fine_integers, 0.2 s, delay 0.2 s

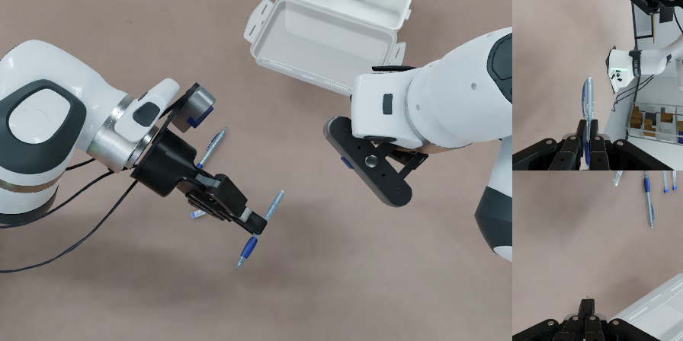R 359 -167 166, 36 15 -92, 65 67 36, 2. L 226 -7 160, -43 -81 -41, -26 -32 91, 8. Camera 0 -3 799, 43 -1 -90, 0 -100 1
35933,-16675,16587,11042,26091,4147,180,22632,-742,15993,19204,-5586,-2694,815

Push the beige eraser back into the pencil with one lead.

33822,-9259,17460,7617,28113,5605,137,22635,-746,15973,19202,-5594,-2700,549
